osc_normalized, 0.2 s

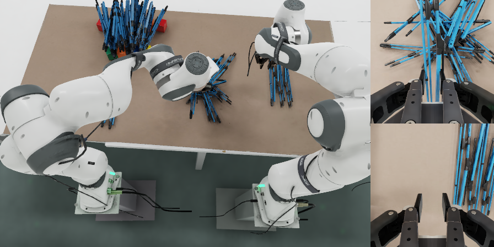R 516 -324 122, 0 0 -100, -1 -100 0, 32. L 353 -8 152, 29 1 -96, -4 -100 -2, 24. Camera -188 -4 1097, 38 2 -93, 7 -100 0

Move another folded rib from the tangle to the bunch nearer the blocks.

[0.000, 0.000, 0.000, 0.000, 0.000, 0.000, 0.26, -0.002, -0.001, 0.006, -0.006, 0.003, 0.003, 0.99]
